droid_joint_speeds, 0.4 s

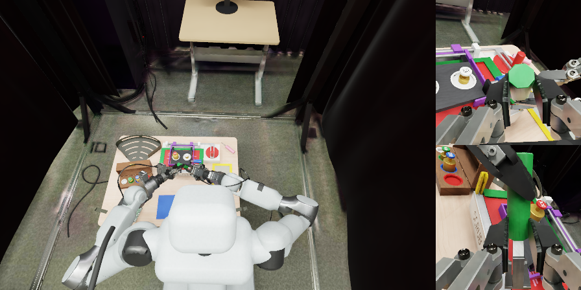R joints -22 51 -45 107 23 -15 -3, 448 141 174, 46 80 -38, 86 -31 40, 20. L joints 86 -42 -30 -118 -62 20 15, 446 163 200, 70 -63 -34, -48 -77 43, 20. Camera -104 -27 1366, 51 0 -86, 3 -100 2

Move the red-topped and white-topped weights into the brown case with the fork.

[-0.01, 0.00, 0.00, 0.01, 0.00, -0.01, 0.02, 0.60, 0.00, 0.00, 0.00, -0.01, 0.00, 0.00, 0.00, 0.94]
